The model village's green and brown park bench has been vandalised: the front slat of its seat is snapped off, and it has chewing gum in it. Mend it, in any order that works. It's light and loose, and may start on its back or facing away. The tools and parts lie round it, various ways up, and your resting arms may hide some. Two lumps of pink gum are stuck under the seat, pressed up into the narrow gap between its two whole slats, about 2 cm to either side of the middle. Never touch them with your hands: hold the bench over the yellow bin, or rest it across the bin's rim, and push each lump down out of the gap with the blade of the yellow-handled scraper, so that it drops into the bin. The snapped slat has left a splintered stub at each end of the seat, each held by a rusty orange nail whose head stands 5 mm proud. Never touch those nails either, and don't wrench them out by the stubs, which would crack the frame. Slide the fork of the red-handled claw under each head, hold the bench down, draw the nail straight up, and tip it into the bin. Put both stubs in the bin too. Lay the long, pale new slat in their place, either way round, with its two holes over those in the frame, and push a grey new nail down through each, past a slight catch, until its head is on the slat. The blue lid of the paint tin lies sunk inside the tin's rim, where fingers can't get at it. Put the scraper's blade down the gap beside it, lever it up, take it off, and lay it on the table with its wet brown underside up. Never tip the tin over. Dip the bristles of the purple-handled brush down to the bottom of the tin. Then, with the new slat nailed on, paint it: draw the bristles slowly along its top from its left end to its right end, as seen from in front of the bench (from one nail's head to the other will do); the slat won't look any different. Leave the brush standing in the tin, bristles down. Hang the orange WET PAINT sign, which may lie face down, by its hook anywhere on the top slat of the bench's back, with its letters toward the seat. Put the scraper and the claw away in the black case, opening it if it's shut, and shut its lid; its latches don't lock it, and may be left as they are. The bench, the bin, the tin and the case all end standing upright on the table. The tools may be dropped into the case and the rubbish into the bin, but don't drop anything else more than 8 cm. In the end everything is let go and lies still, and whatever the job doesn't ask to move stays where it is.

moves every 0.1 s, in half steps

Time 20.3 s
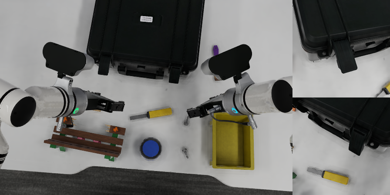C576 R535719297469594513586522546062e571649234 L480716300537590522588473462062e426654236

L504502500500504500500e500500502
L518506496502514500500e499498506
L537510492506526497500e495496511
L551514486510536497500e494494515
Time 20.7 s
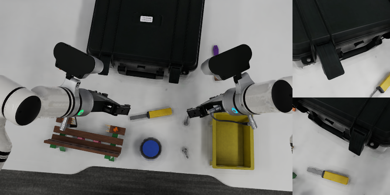C576 R535719297469594513586522546062e571649234 L485718299541589519582473449062e426653238

L557520484510544497500e492490521
L556524480512548497500e493488527
L552528480514548496500e493486527
L544534479514548498500e493486529
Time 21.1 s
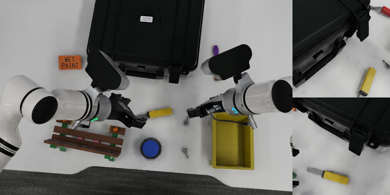C576 R535719297469594513586522546062e571649234 L497723295548587511558478422062e425651243

L532536484516546498500e493484531
L521538490518542500500e493482531
L508540497518538502500e495482529
L499536506517532504500e497484528
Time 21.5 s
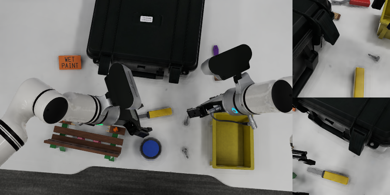C576 R535719297469594513586522546062e571649234 L501731292551586507531489406062e424647248

L489532513515524504500e499484524
L486526516515520504500e496486521
L485522514513514505500e498490514
L491512511508508503500e499494508
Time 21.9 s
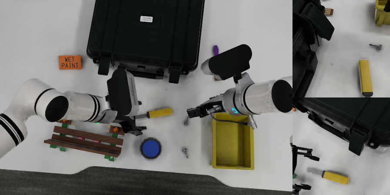C576 R535719297469594513586522546062e571649234 L498736295549586508519499402062e423645252

L497504506e500498504
L498500504
hold
hold
hold
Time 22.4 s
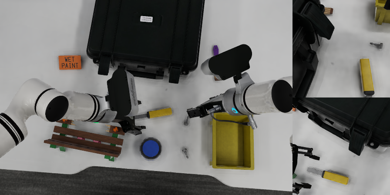C576 R535719297469594513586522546062e571649234 L498737295549587509518500402062e423645252

L498500502500500500474
L498500502500500500474
L500500500500500500483
hold
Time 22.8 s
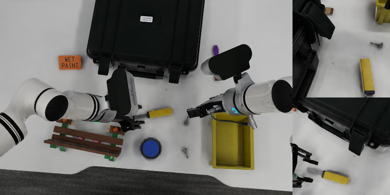C576 R535719297469594513586522546062e571649234 L498737295549587509518500402036e423645252

hold
hold
L506504503e508500503
L525514511e531502511
L548524513e556504514
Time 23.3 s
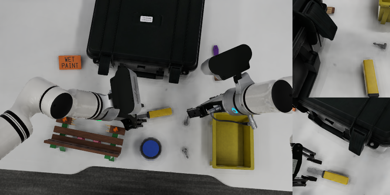C576 R535719297469594513586522546062e571649234 L501739297549587509518500402036e427645254

L557528508e568504515
L550530500e564502511
L534522498e547500507
L516508498e523500504
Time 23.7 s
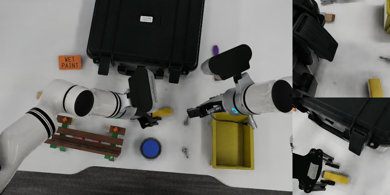C576 R535719297469594513586522546062e571649234 L509742299550586510518501402035e437645256

L501508492
L497514488e510502499
L501508490
L497508490
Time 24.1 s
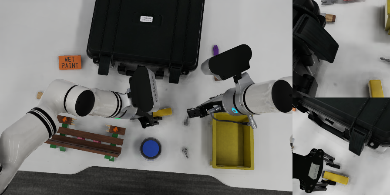C576 R535719297469594513586522546062e571649234 L510743299550586510518501402035e438645256

L497508490
L497508490
L497508490
L497508490
L495508491
L495508491
L495508491
L495508491
L495508491
L494506487
L492504485496502502500
L490504485
L491504489
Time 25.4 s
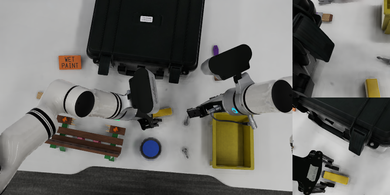C576 R535719297469594513586522546062e571649234 L509743298550586509517500402035e437645256

L491502491
L491502491
L491502493498502502500e491492511
L491502493e491490513
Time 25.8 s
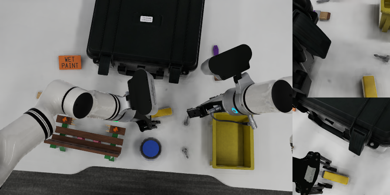C576 R535719297469594513586522546062e571649234 L508743296549587508517499401035e435645256

L493502495
L496502496
L498502498
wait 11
L498500502e500500500
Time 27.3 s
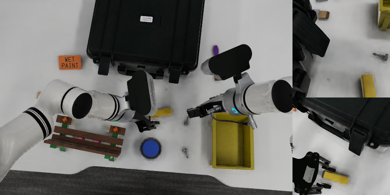C576 R535719297469594513586522546062e571649234 L508743296549587508517499401035e435644257

L501496508502500500500e500498502
L503494508e498498502
L503494506e498498500
L502496504
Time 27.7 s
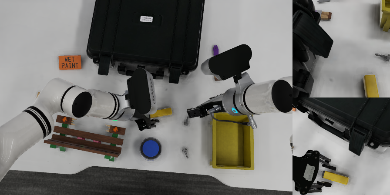C576 R535719297469594513586522546062e571649234 L508742297549587508517500401035e435644257

hold
hold
hold
L502500500500500500464
L500500500500500500464
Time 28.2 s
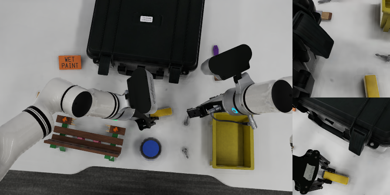C576 R535719297469594513586522546062e571649234 L508742297549587508517500401020e435644257

L500500500500500498477
L502500500500500498483
L500500500500498500483
L502500500500498500483
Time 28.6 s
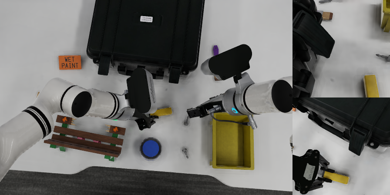C576 R535719297469594513586522546062e571649234 L508742297549587508517500402017e435644257

hold
hold
hold
hold
L504494498500502498490e498500498
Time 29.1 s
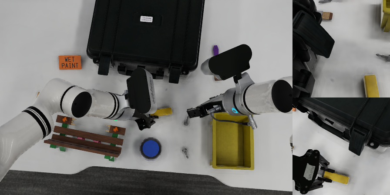C576 R535719297469594513586522546062e571649234 L508742297549587509517500401018e435644257

L508482495499506494490e490502497
L513464492501510488490e477502492
L513444494504512481490e466504488
L513424494507516475490e458504485
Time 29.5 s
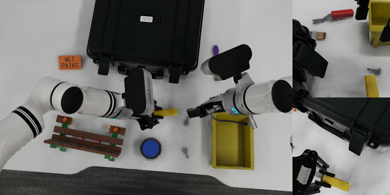C576 R535719297469594513586522546062e571649234 L511733296559580506508501400018e430645255

L510408499511520473490e454502481
L502394504517522470490e453502479
L495382507525524469490e451502473
L483378508529524473490e451500471
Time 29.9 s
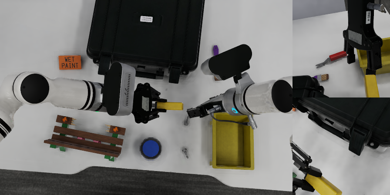C576 R535719297469594513586522546062e571649234 L512710297576565505492517402018e420645250

L474380505533524474490e453498471
L468388500538524478490e456496471
L465402494536522484490e460496470
L469418491531518489490e469496475
